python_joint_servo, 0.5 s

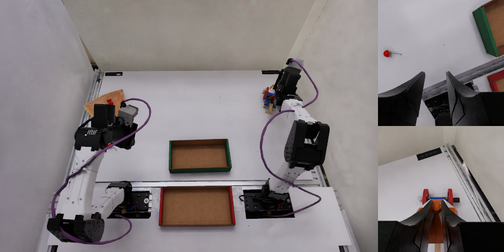R joints -9 100 71 10 12 5, 514 -417 177, 88 -35 -32, -37 -93 -1, 14. L joints -4 54 63 -66 11 17, 198 270 187, 52 -23 -82, -40 -92 0, 36. Camera -181 18 937, 51 1 -86, 0 -100 -1
right.servo_j([-0.163, 1.750, 1.236, 0.173, 0.212, 0.093])
right.gripper.move(0.014)
left.servo_j([-0.072, 0.941, 1.103, -1.157, 0.200, 0.290])
left.gripper.move(0.036)

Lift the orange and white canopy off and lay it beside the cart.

right.servo_j([-0.178, 1.755, 1.507, -0.070, 0.172, 0.073])
right.gripper.move(0.000)
